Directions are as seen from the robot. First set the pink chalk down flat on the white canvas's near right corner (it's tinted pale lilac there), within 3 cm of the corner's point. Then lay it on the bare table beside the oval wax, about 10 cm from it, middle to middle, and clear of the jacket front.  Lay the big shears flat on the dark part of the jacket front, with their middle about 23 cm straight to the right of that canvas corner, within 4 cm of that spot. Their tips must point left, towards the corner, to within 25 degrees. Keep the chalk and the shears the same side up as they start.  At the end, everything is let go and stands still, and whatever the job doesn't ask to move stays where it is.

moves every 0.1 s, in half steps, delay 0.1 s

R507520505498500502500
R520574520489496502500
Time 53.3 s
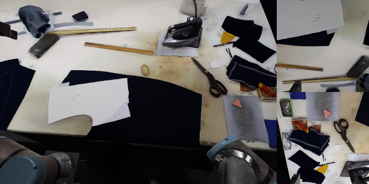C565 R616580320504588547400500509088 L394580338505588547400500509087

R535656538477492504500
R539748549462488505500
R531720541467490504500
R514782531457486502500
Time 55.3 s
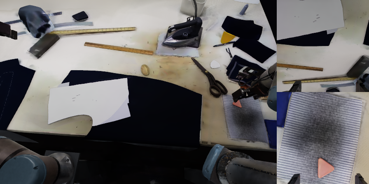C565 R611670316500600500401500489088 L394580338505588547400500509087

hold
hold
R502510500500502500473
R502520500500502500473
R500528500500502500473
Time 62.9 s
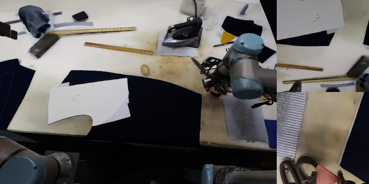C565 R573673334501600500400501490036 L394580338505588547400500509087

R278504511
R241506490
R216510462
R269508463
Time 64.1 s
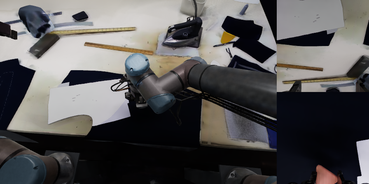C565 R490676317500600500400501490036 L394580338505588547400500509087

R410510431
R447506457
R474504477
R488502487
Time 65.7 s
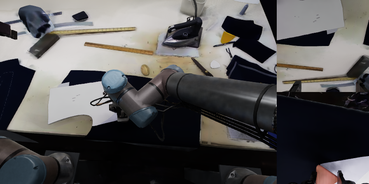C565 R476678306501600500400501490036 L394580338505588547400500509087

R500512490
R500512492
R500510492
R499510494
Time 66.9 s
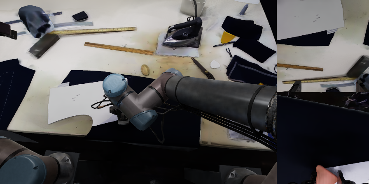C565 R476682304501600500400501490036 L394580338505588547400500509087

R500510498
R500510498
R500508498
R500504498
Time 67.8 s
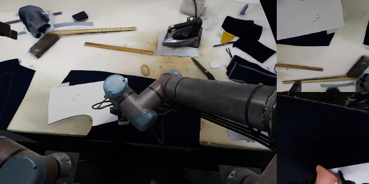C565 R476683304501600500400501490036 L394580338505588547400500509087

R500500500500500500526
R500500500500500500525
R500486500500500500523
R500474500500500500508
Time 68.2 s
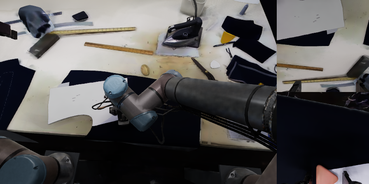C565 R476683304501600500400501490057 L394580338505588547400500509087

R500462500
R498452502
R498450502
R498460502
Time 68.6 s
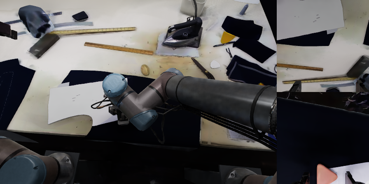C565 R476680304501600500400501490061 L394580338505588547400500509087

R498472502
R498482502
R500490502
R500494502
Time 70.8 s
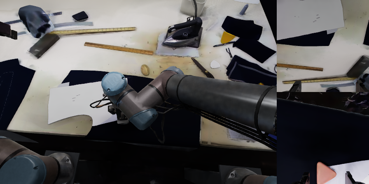C565 R476679304501600500400501490061 L394580338505588547400500509087

R500514502
R500512502
R500510500
R500510500
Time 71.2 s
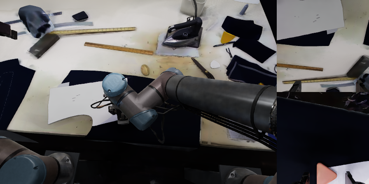C565 R476680304501600500400501490061 L394580338505588547400500509087

R500508500
R500508500
R500508500
R500508500
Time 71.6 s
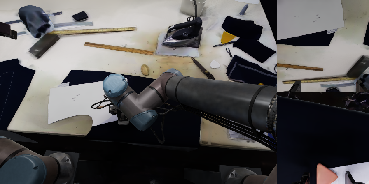C565 R476682304501600500400501490061 L394580338505588547400500509087

R500506500
R500506502
R500506502
R500508502
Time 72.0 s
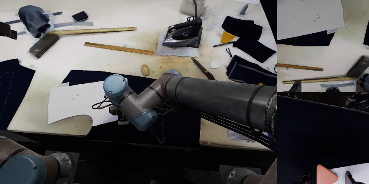C565 R476683304501600500400501490061 L394580338505588547400500509087

R500508500
R500506500
hold
hold
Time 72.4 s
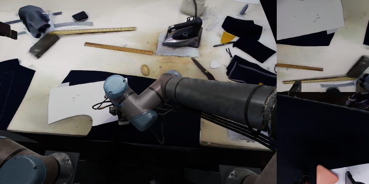C565 R476684304501600500400501490061 L394580338505588547400500509087

hold
hold
hold
R500498500500500500460
R500498500500500500460
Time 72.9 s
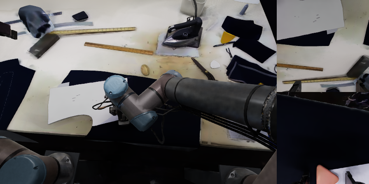C565 R476684304501600500400501490061 L394580338505588547400500509087

R500498500500500500460
hold
R500498500500500500460
R500498500500500500464
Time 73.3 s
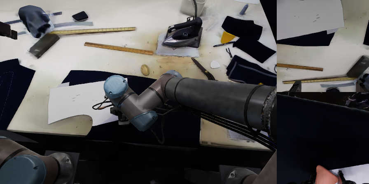C565 R476684304501600500400501490036 L394580338505588547400500509087

R500498502500500500465
R500498502500500500465
R500498502500500500465
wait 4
R500490500
R500478500
R500466500
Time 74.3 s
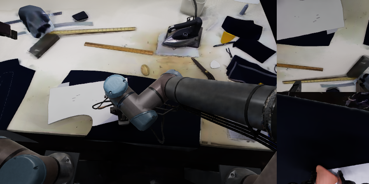C565 R476683304501600500400501490036 L394580338505588547400500509087

R500458500
R500454500
R500462498
R500472498
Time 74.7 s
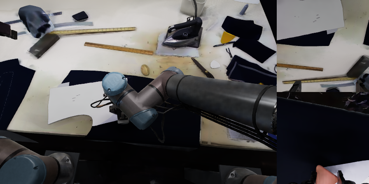C565 R476679304501600500400501490036 L394580338505588547400500509087

R500484498
R500492500
hold
hold
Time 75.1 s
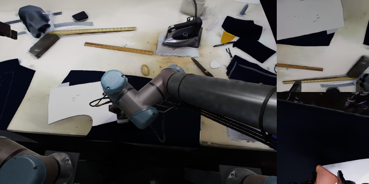C565 R476676304501600500400501490036 L394580338505588547400500509087

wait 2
R510500533
R544502617
R604506728
R599508713
R664512787
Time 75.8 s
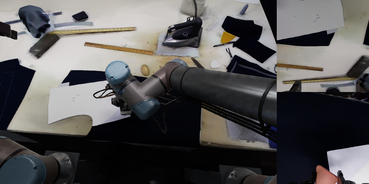C565 R480676316501600500400501490036 L394580338505588547400500509087

R634510720
R693514762
R655512696
R691514709
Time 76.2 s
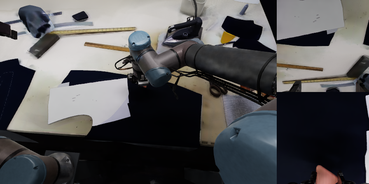C565 R501677350501600500400501490036 L394580338505588547400500509087

R648512651
R638512629
R596510584
R561508553
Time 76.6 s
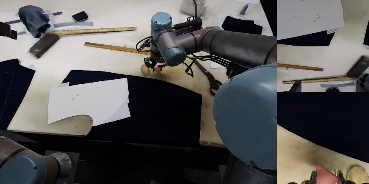C565 R518677369501600500400501490036 L394580338505588547400500509087

R535506527
R518506514
R509506506
R506504503
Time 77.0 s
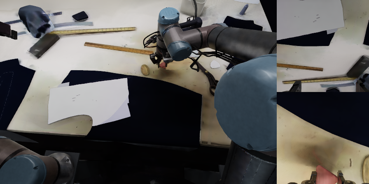C565 R522678372501600500400501490036 L394580338505588547400500509087

R502504500
hold
hold
hold
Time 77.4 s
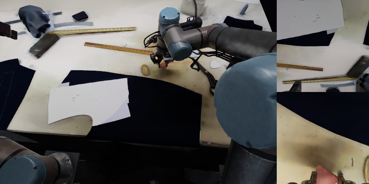C565 R523678372501600500400501490036 L394580338505588547400500509087

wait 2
R498504498
R500508498
R500512498
R500516498
R502516498
R502514498
R502514498
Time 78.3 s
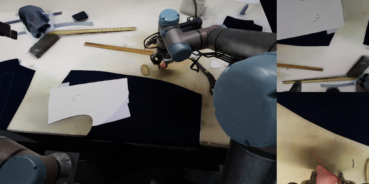C565 R523680372501600500400501490036 L394580338505588547400500509087

R502512498
R502512498
R502510500
R502510500
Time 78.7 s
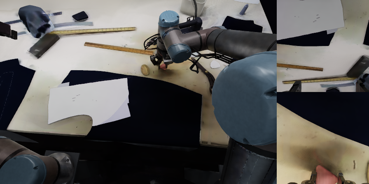C565 R523681372501600500400501490036 L394580338505588547400500509087

R502510500
R502510500
R502510498
R502508498
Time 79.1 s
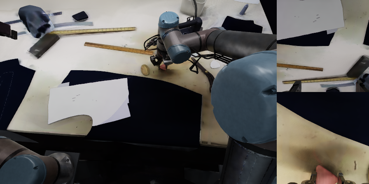C565 R523682372501600500400501490036 L394580338505588547400500509087

R502508498
R502508498
R502510500
R502508500
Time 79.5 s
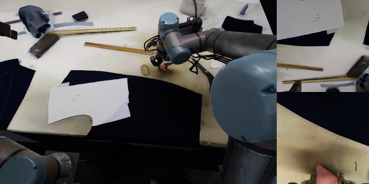C565 R523683372501600500400501490036 L394580338505588547400500509087

R502506500
R502504500
hold
hold
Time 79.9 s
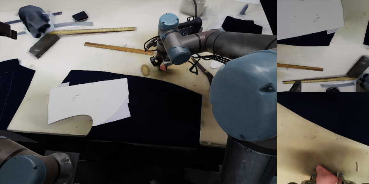C565 R523684372501600500400501490036 L394580338505588547400500509087

R502500500500500500525
R500500500500500500525
R500498500500500500525
R500498500500500500525
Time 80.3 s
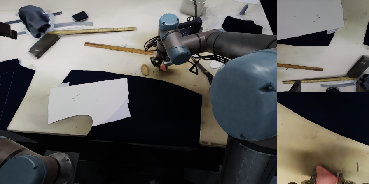C565 R523684372501600500400501490037 L394580338505588547400500509087

R500486500500500500523
R500474500500500500509
R500462500
R500452502
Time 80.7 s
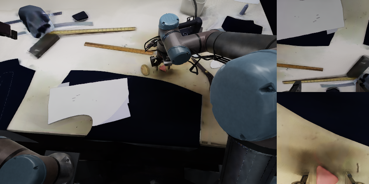C565 R523684371501600499400501490060 L394580338505588547400500509087

R500448502
R500446502
R498458502
R498470502
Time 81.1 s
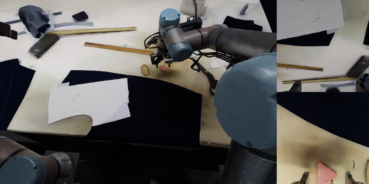C565 R523678371501600499400501490061 L394580338505588547400500509087

R498480502
R498488502
R500490502
R500494502
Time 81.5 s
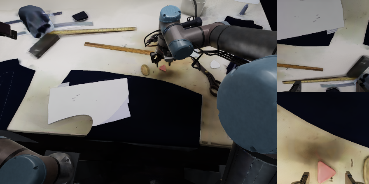C565 R523676371501600499400501490061 L394580338505588547400500509087

R500496502
hold
hold
hold
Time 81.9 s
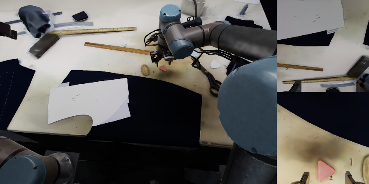C565 R523675372501600500400501490061 L394580338505588547400500509087

hold
R516502499
R559500499500496500500
R624498494500492500500
R693496483500486500500
R747496465500482500500
R706498467500484500500
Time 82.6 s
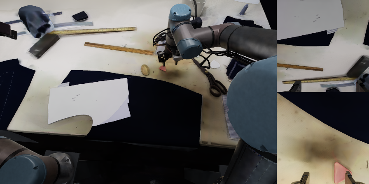C565 R539674371501600500401501486061 L394580338505588547400500509087

R724498448500484500500
R726502430500482500500
R727504414500482500500
R708504408500484500500
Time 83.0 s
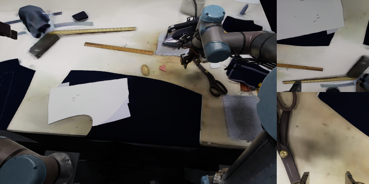C565 R566674365501600500402501479061 L394580338505588547400500509087

R663506420500486500500
R607504442500490500500
R562504463
R532502480
